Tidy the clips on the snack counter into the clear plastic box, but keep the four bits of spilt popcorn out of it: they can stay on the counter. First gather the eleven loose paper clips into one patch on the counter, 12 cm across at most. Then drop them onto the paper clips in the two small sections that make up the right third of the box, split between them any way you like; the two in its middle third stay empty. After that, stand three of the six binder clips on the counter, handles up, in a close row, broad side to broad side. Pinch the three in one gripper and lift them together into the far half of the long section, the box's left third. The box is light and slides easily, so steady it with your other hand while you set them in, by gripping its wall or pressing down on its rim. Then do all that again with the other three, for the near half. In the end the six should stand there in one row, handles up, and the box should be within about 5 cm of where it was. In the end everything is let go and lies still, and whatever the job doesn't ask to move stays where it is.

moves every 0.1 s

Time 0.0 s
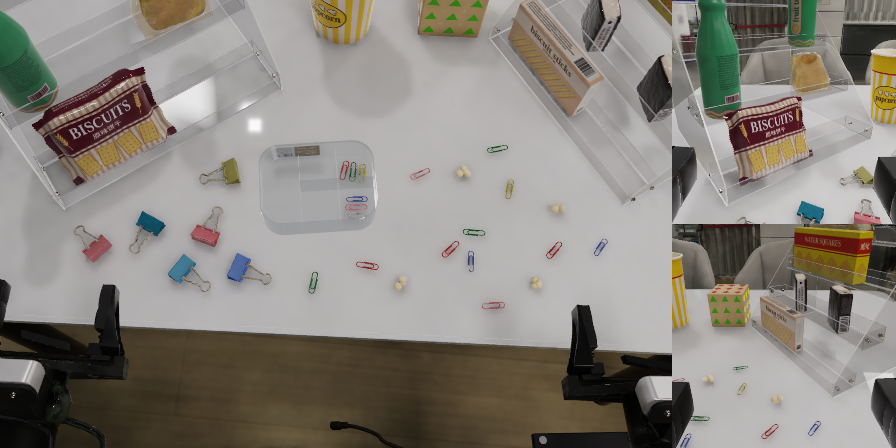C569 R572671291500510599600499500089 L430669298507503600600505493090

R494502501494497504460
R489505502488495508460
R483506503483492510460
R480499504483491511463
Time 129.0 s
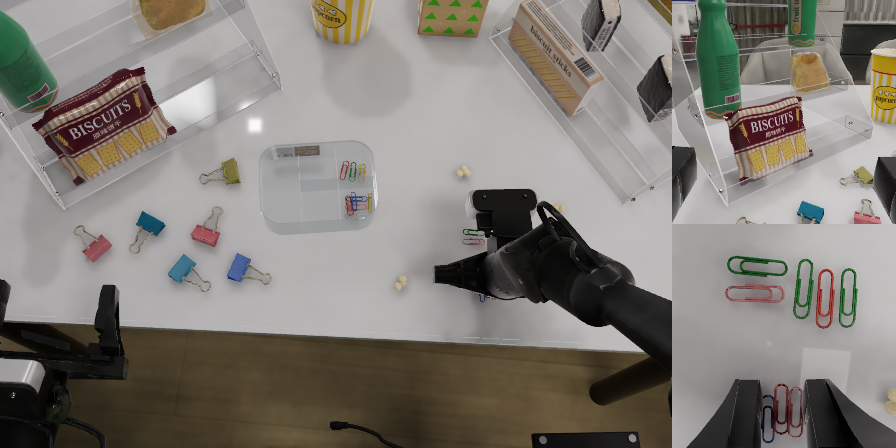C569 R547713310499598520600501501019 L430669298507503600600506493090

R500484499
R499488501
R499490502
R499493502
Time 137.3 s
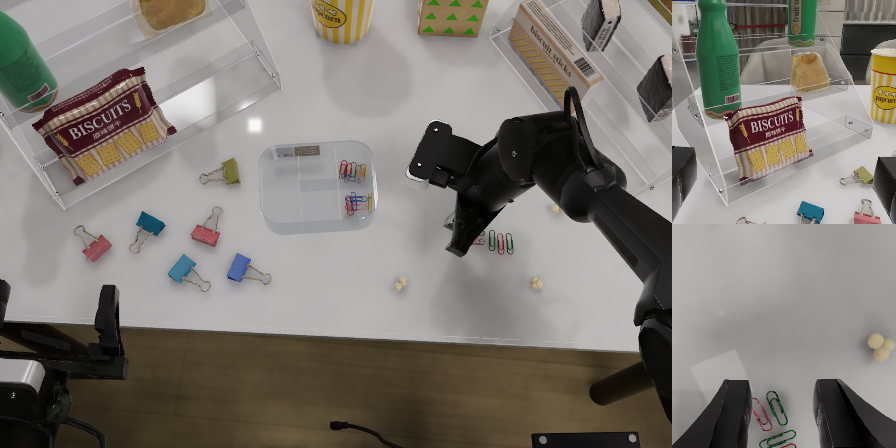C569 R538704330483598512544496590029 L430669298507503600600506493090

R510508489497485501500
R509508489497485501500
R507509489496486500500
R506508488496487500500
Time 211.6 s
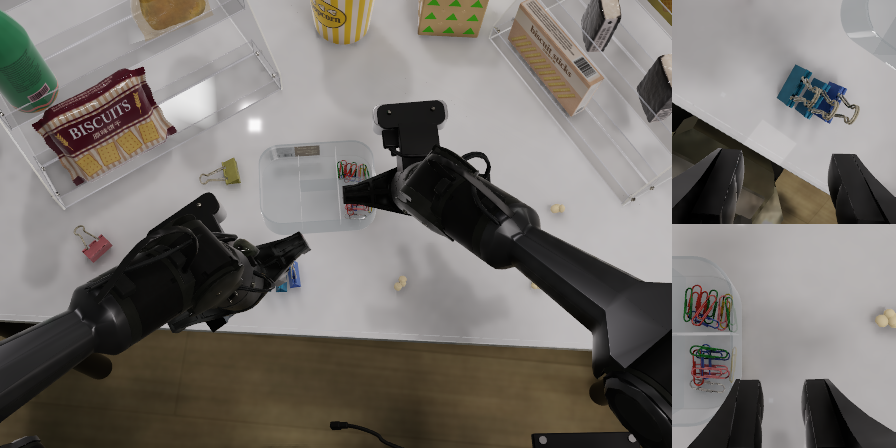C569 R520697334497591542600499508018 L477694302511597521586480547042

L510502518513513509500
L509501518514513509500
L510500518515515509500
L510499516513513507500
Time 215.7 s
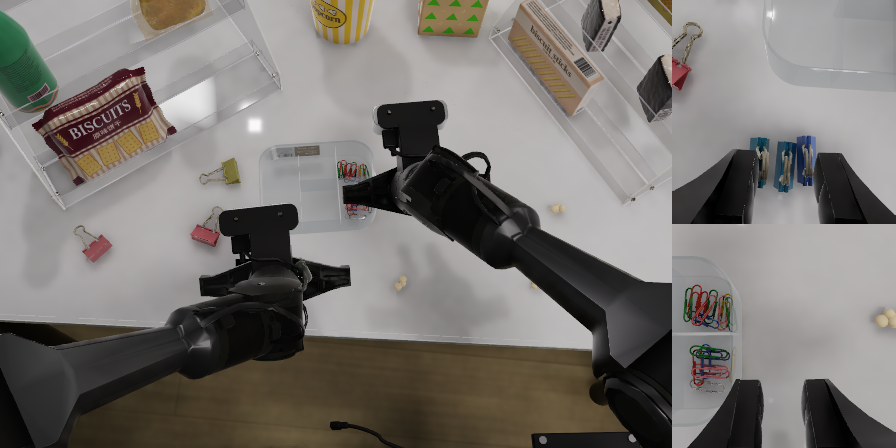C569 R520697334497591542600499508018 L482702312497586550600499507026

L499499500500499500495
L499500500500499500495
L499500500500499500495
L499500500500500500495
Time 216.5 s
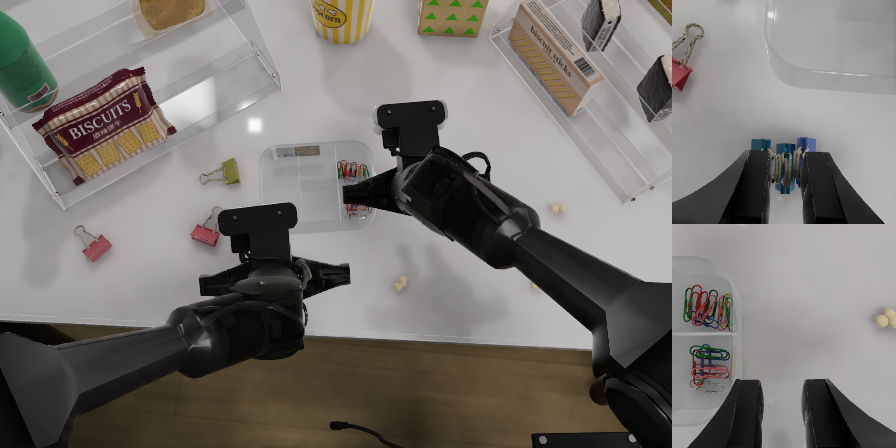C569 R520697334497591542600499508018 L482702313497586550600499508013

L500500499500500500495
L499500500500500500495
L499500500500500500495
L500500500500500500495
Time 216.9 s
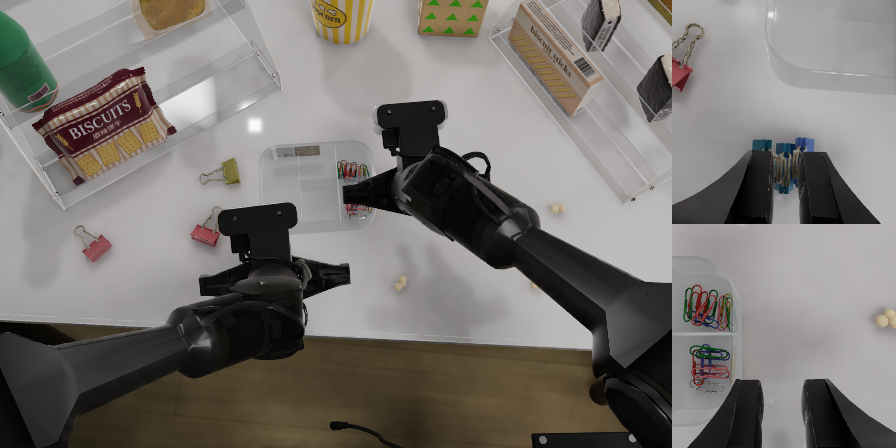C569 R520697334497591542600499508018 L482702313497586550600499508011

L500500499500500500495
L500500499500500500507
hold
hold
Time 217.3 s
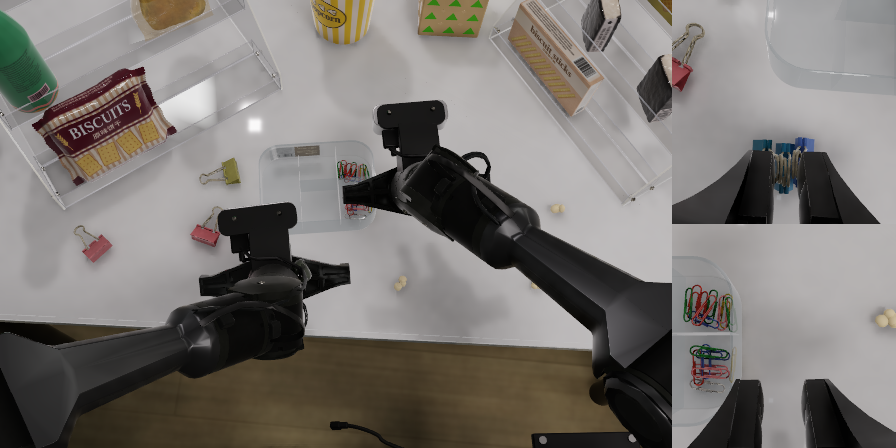C569 R520697334497591542600499508018 L482702313497586550600499508011

hold
R490502503
R481504506
R483504505
R486508504
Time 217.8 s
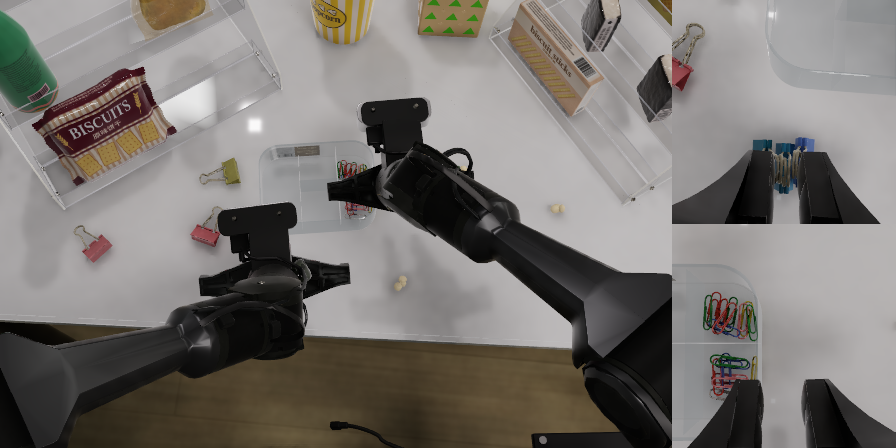C569 R516698336497591542600500508018 L482702313497586550600499508011

R489511503
R489512503
R490510503
R491506504
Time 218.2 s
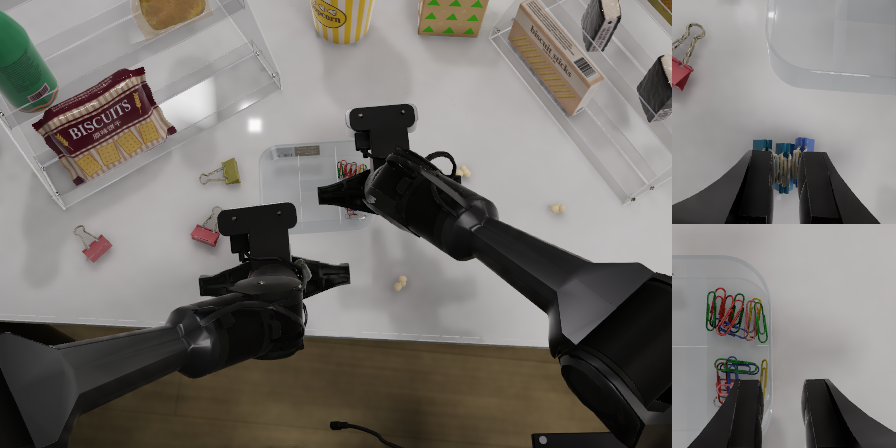C569 R514703336498591540600498508018 L482702313497586550600499508011

R493504503
R494504503
R495505502
R496506502
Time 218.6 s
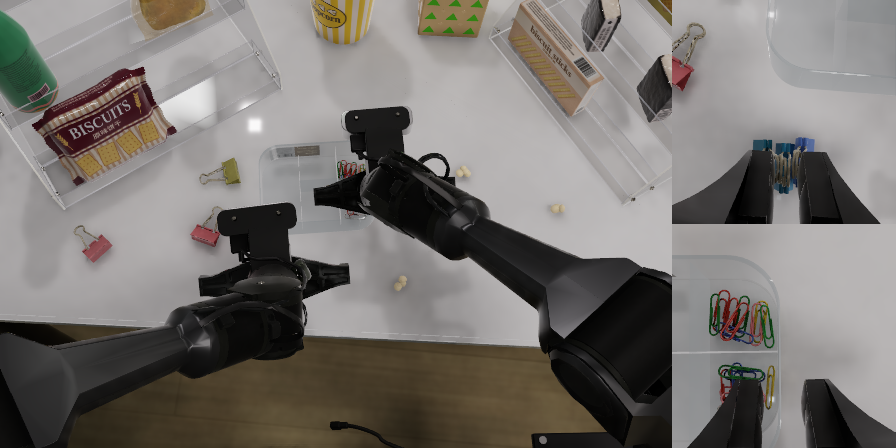C569 R512705337498591541600499508018 L482702312497586550600499508011

R497505501
R498503500501500500495
R499501499501500500495
R499501499501500500495
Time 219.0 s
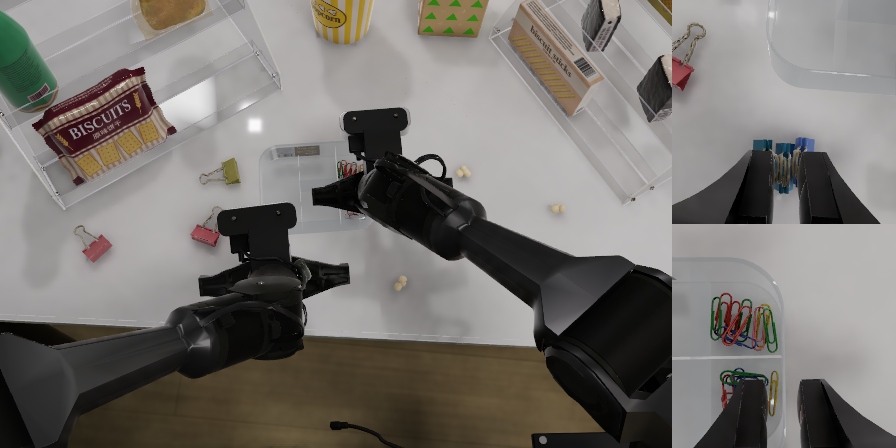C569 R512706338498591542600499507013 L482702312497586550600499508011

R499500499501500500495
R499500498500499500495
R500500498500499500495
R500500499500499500495
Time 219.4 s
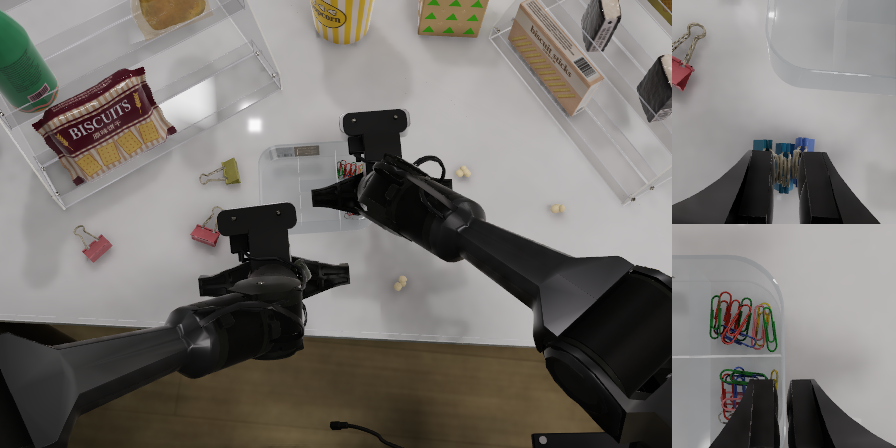C569 R512707338498591542600499507003 L482702312497586550600499508011

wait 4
R500499500500500500508
hold
hold
hold
L500492501500502500500
L500483501500504500500
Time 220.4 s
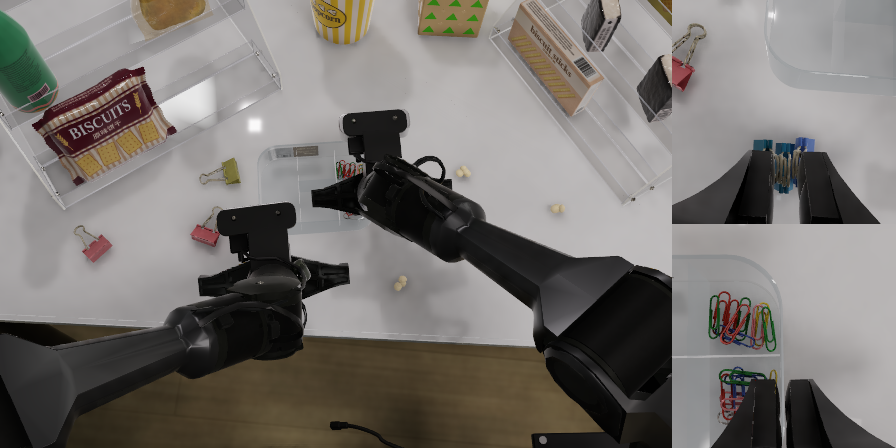C569 R512707338498591542600499508002 L482701312497586550600499507011

L500479502500512501500
L502479504500519501500
L504478507501524500500
L507478508501527499500
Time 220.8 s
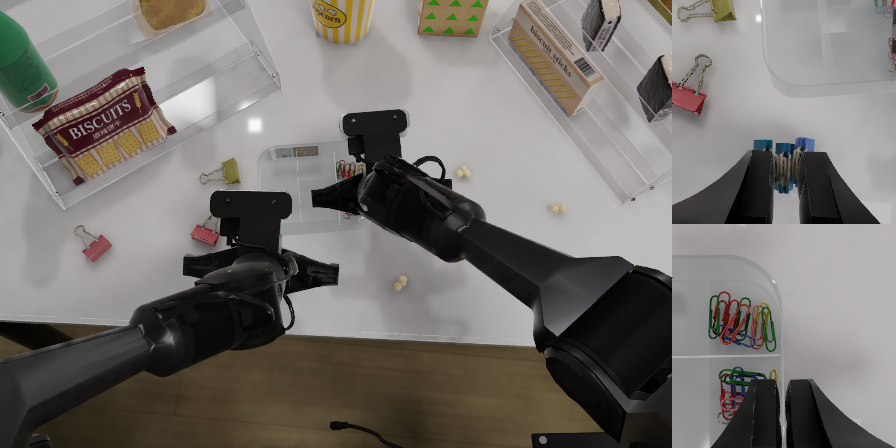C569 R512707338498591542600499508002 L480695314503587550599502490011

L508478511501528498500
L509478514501528498500
L511478519501528497500
L514477523502529495500
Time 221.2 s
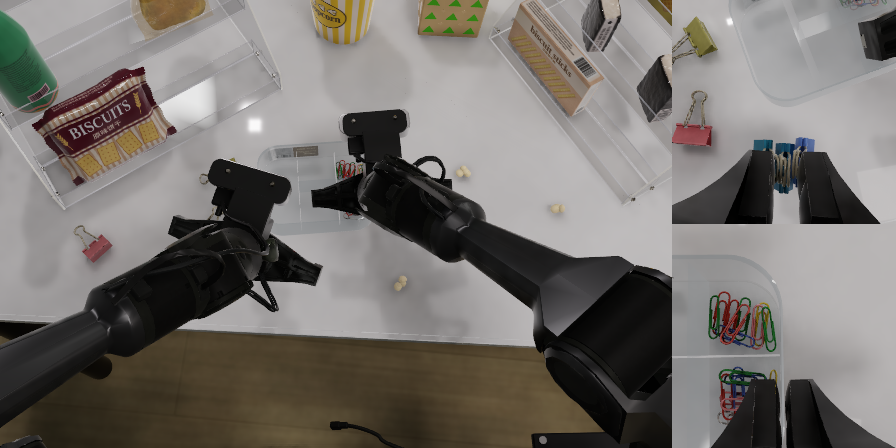C569 R512707338498591542600499508002 L478691316512589544594504466011

L515477527504529494500
L516477530505529494500
L516478533506528493500
L515481535505527493500
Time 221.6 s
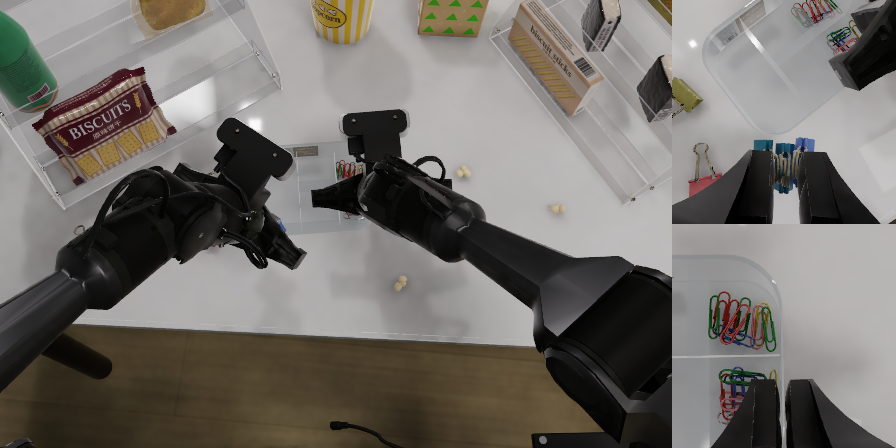C569 R512707338498591542600499508002 L479686324527590535577502436011

L513483534504526494500
L512483534505525494500
L512482534505525494500
L512482534505524494500
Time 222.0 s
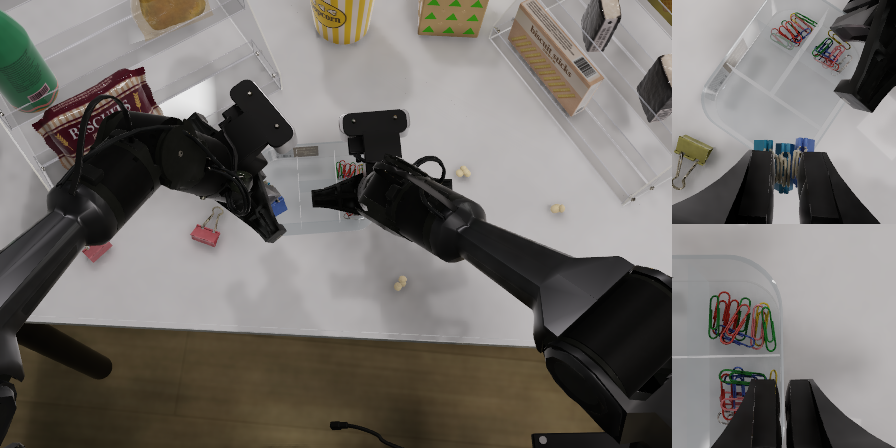C569 R512707338498591542600499508002 L480685332537590523554500416011

L511481534504524493500
L511481532504524493500
L511481529504524493500
L512481526504524493500
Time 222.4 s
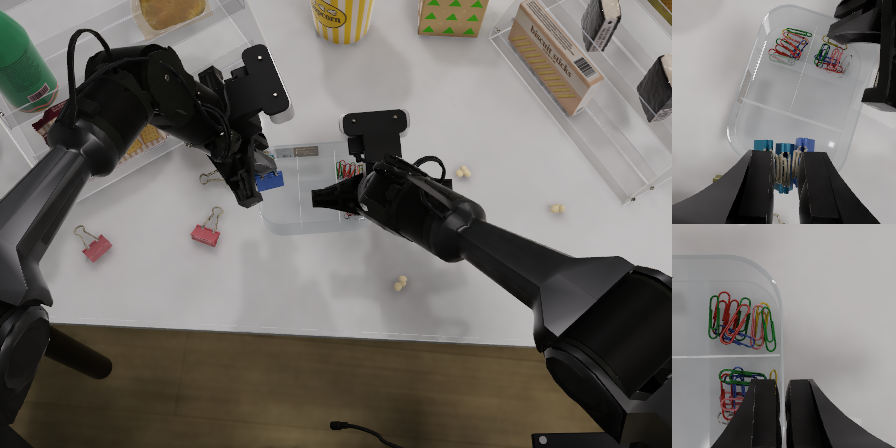C569 R512707338498591542600499508002 L480683340542590511528499404011

L513483518504515492500
L513484511503507492500
L514484506503501492500
L515484506503499491500
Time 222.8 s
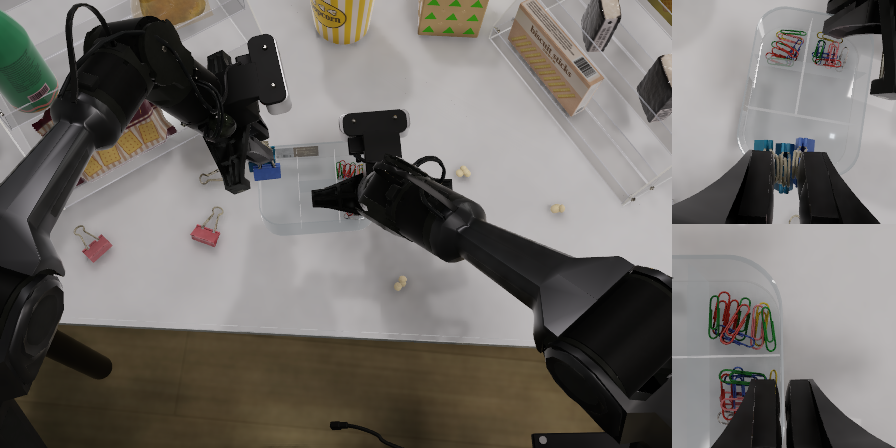C569 R512707338498591542600499508002 L479683342543590506517498402011

L515484506504499491500
L514484506504499491500
L512493506503502493500
L509501505503504494500
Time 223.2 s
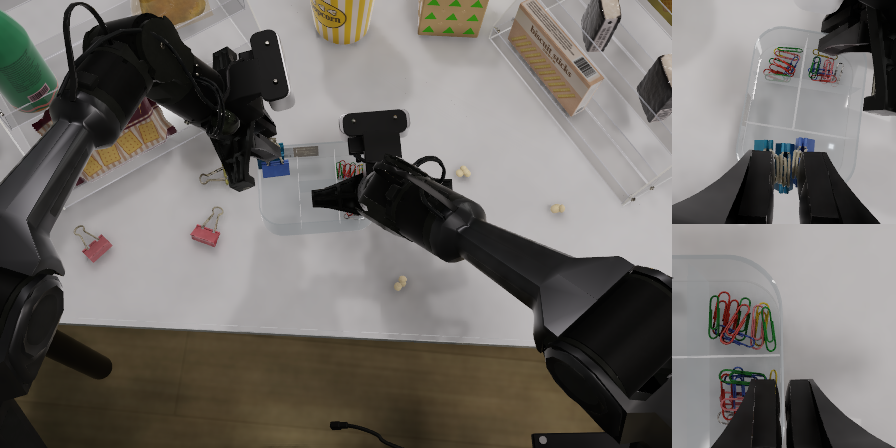C569 R512707338498591542600499508002 L482681343547588506515498401011

L505508504502505496500
L503512503501505498500
L502511502500503498500
L503510501500503498500
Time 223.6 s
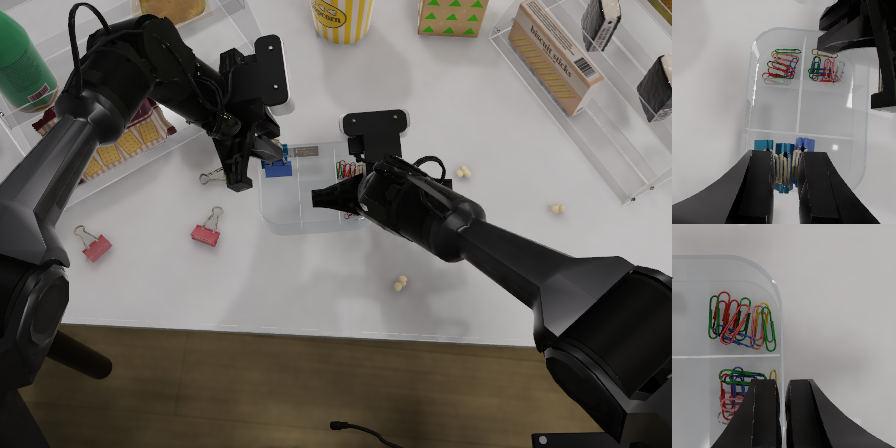C569 R512707338498591542600499508002 L482684344549587504509500400011

L503509500500502498500
L503510500500503498500
L502510500500503498500
L502510500499502498500
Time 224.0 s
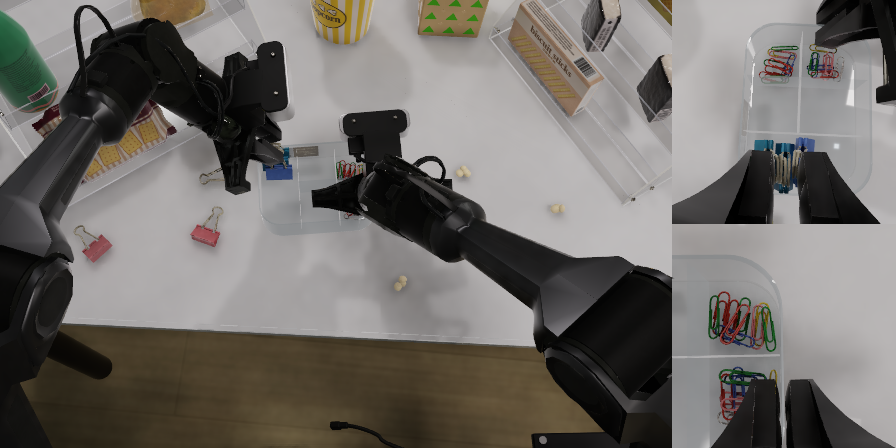C569 R512707338498591542600499508002 L483687344549587503505500400011

L502507499
L502504499
L502501499
L503501499
L503501499
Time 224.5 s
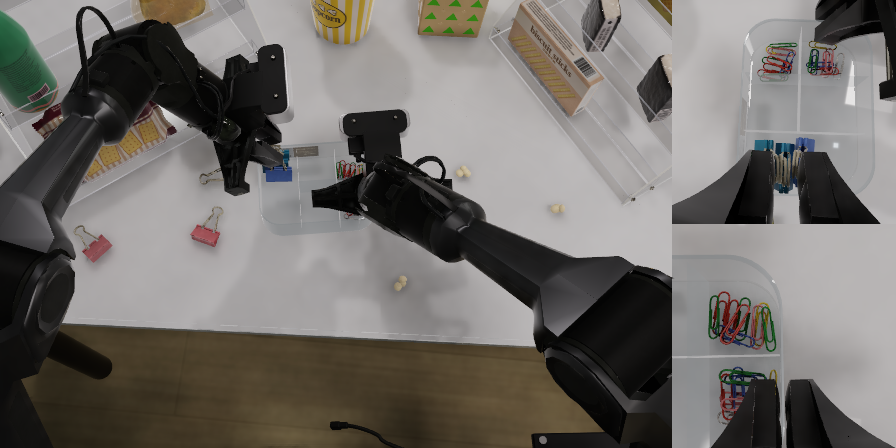C569 R512707338498591542600499508002 L483688344549587502504500400011

L503501499
L502501499
hold
hold
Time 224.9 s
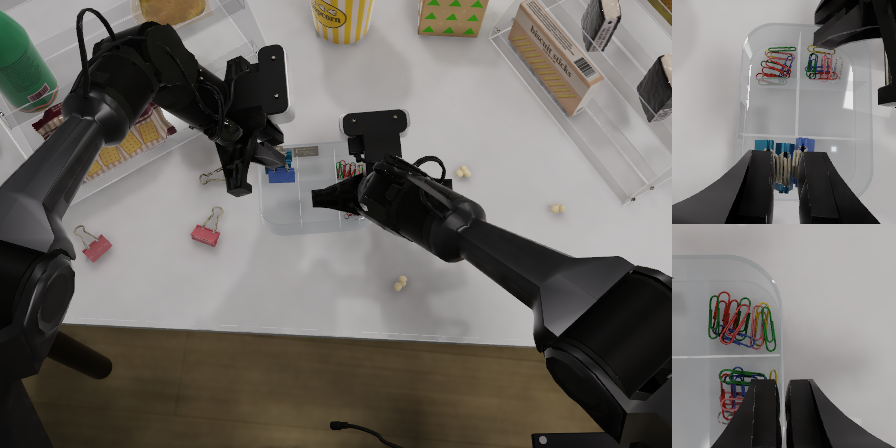C569 R512707338498591542600499508002 L483688344550586502505499400011

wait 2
L498502500
L496504500
L496510500
L498514500
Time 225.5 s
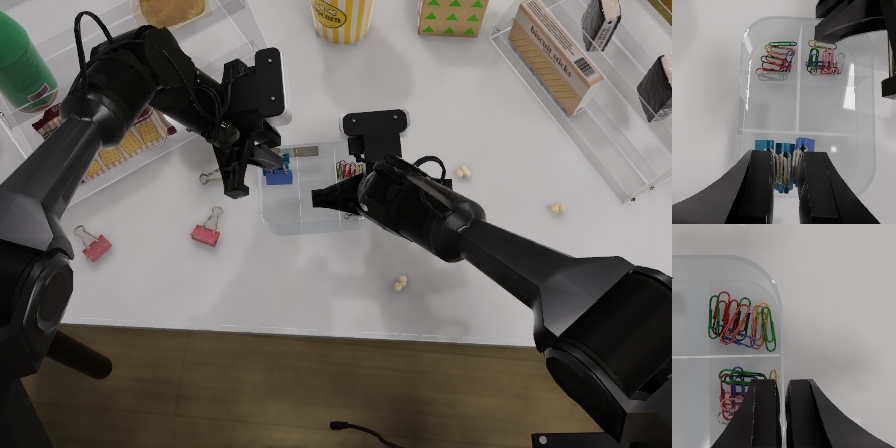C569 R512707338498591542600499508002 L482690344551586502505499400011

L500518502
L501518504
L501513504
L501511503
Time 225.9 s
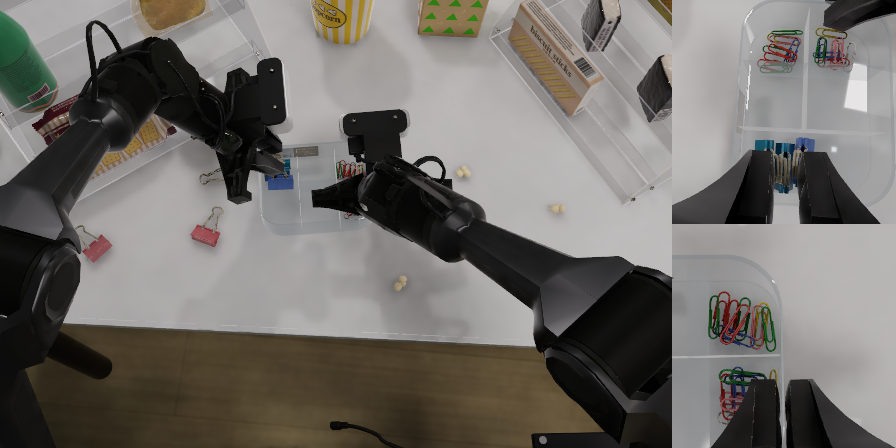C569 R512707338498591542600499508002 L482696345551586502505499400011

L502509503
L502509503
L502508502
L502505501
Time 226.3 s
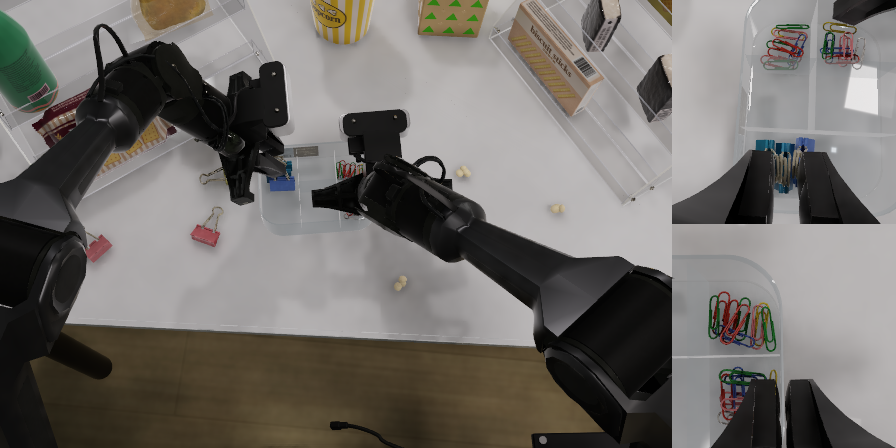C569 R512706338498591542600499508002 L483699346551586502506499400011

L502504501
L502505501
L502506502
L502504501
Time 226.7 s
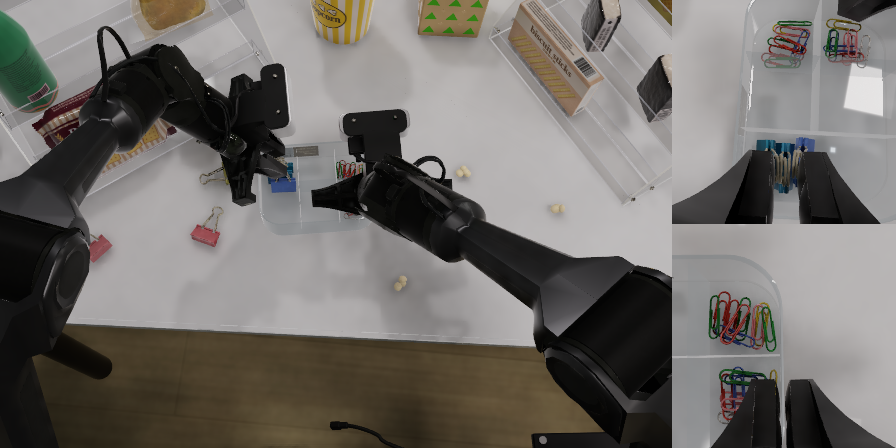C569 R512706338498591542600499508002 L483701346551586501506498400011

hold
hold
hold
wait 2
L501499500501501501514
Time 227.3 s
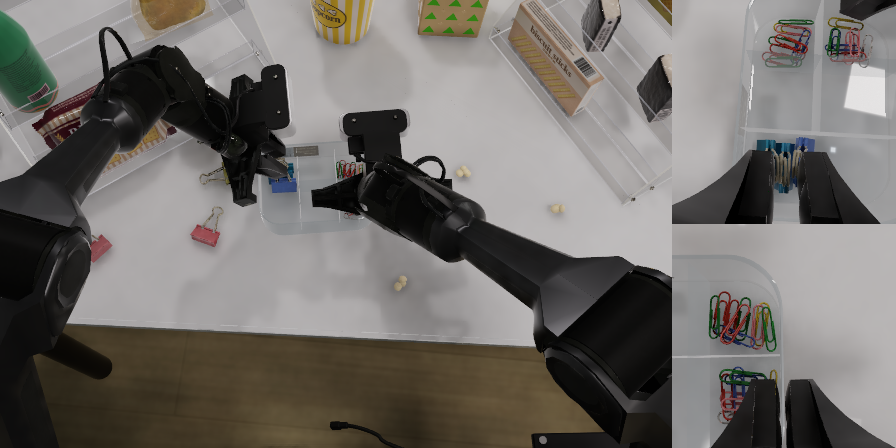C569 R512706338498591542600499508002 L483701346551586502506498400013

L500499500501500501514
L500499500501500501509
hold
L500499498
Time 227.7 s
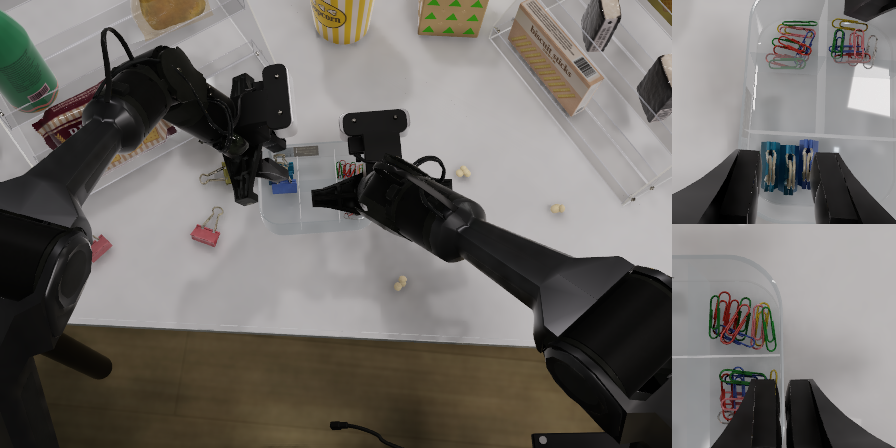C569 R512706338498591542600499508002 L483701347551586503506500400024

L500499498
L498493499499497500500
L496488499499494499500
L496489500495487499518
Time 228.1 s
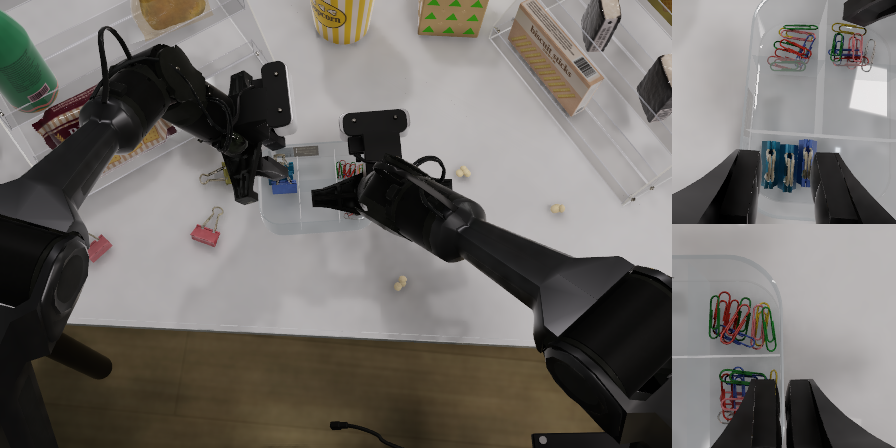C569 R512706338498591542600499508002 L483699347550586504507500400024

L496493500491482499518
L495498501488478499510
L495498501487477499500
L495498501487477499500
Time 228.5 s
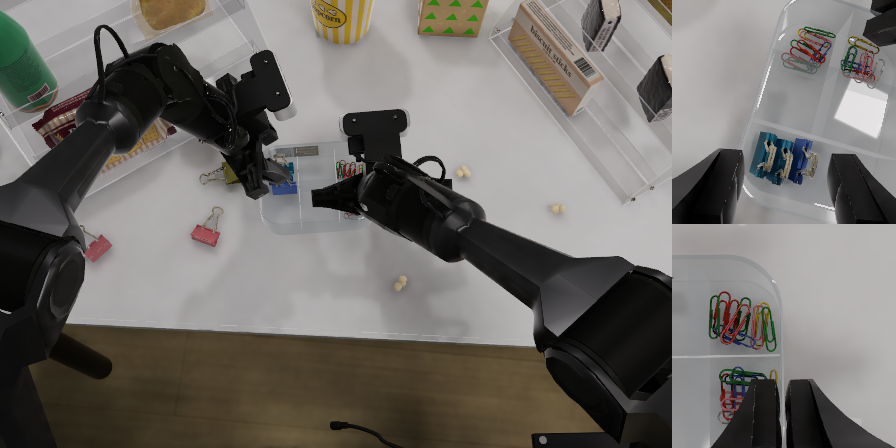C569 R512706338498591542600499508002 L482698346549587505531489405041

L495497501488477500500
L495496502488477499500
L496496502488477499500
L496496502488477499500
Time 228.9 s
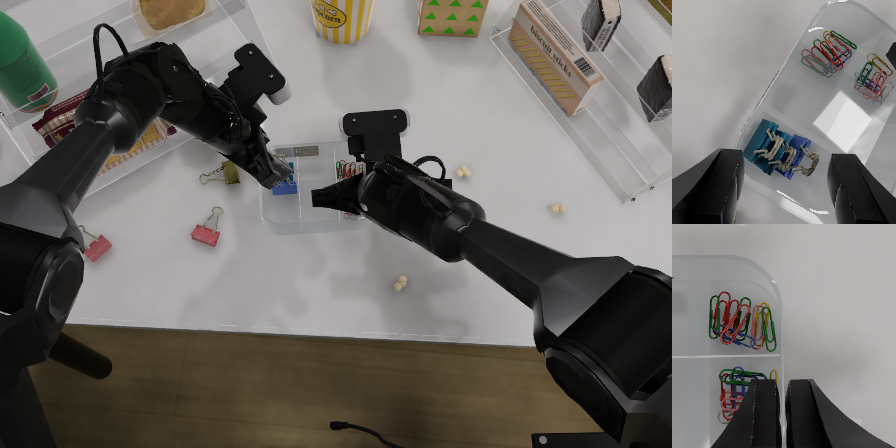C569 R512706338498591542600499508002 L481698347548588506553477419041

L495496502488477499500
L495496502489477500500
L495496503489477500500
L494496503489477500500
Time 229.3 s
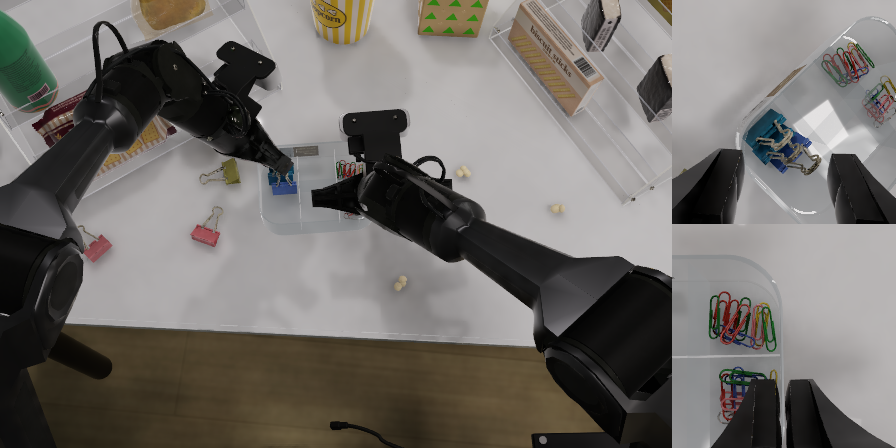C569 R512706338498591542600499508002 L480698347546589507570469435041

L495497503489477499500
L494497502489477499500
L494497503489476499500
L493497503490476500500
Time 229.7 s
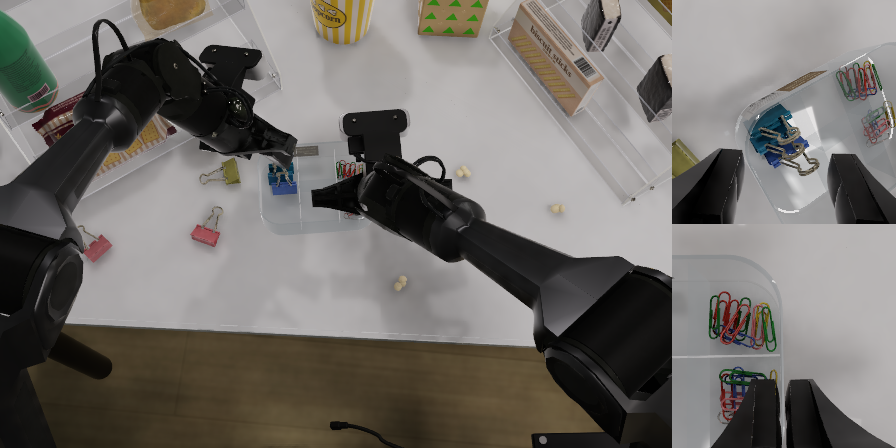C569 R512706338498591542600499508002 L479697347544590507584462463041

L492498504490476500500
L491498504490476500500
L492499504490476500500
L491499504490476500500
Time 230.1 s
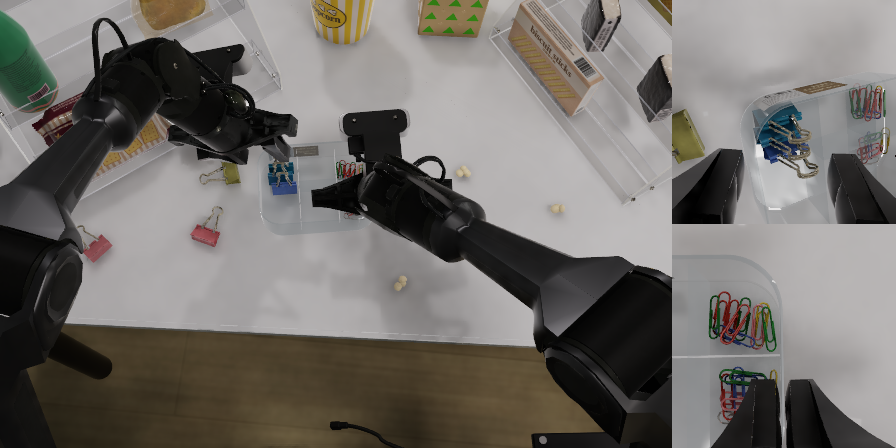C569 R512706338498591542600499508002 L478698347542591508591459490041

L491499504490477500500
L490500504490477500500
L490500504490476501500
L489502504490476501500
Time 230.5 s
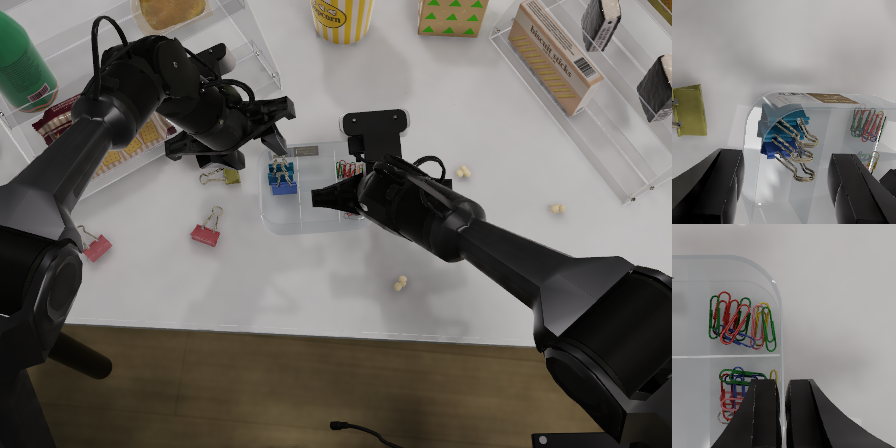C569 R512706338498591542600499508002 L476697347540591508590460517041

L489502505490475501500
L489502505490476501500
L488503505490476501500
L488505504490476501500
